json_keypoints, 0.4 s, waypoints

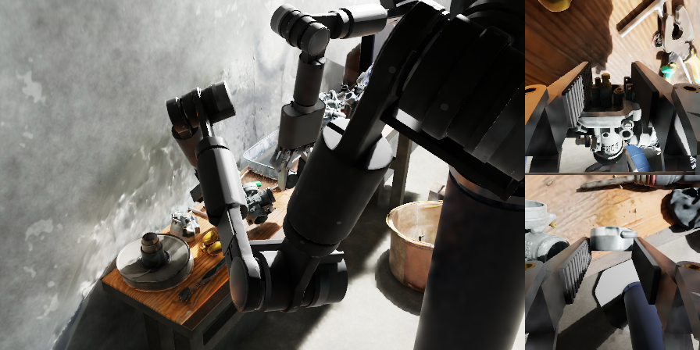R 410 -4 82, 17 -7 -98, -40 -92 0, 38. L 484 107 39, 4 -46 -89, 80 -52 31, 37. Camera -120 886 774, 47 -69 -55, -83 -56 0
{"right": {"points": [390.0, 5.2, 199.7, 421.7, 23.0, 81.8, 398.4, -30.1, 81.8]}, "left": {"points": [479.0, 162.7, 145.2, 506.9, 92.8, 47.5, 461.6, 122.1, 30.1]}}

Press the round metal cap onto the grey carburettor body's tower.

{"right": {"points": [399.5, -0.5, 201.5, 415.1, 18.7, 81.7, 408.2, -28.0, 82.6]}, "left": {"points": [479.0, 162.9, 145.3, 492.4, 102.5, 41.9, 476.4, 112.8, 35.8]}}
